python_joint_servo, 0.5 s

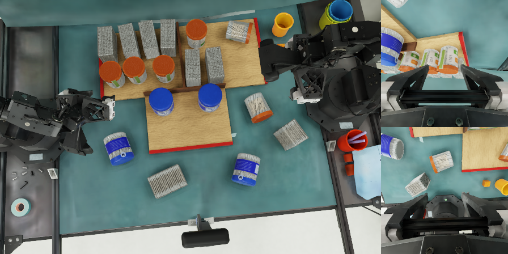R joints -2 -31 32 0 86 0, 6 -258 229, 1 7 -100, 100 -2 0, 67. L joints -19 -27 61 46 59 61, 61 249 112, 55 -29 -78, 33 94 -11, 66. Camera -236 12 930, 21 -1 -98, -10 -99 -1
right.servo_j([-0.026, -0.542, 0.550, -0.004, 1.501, -0.003])
right.gripper.move(0.067)
left.servo_j([-0.333, -0.466, 1.071, 0.810, 1.026, 1.073])
left.gripper.move(0.066)

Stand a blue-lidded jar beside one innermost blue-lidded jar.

left.servo_j([-0.904, -0.125, 0.698, 0.574, 1.427, 0.283])
left.gripper.move(0.067)
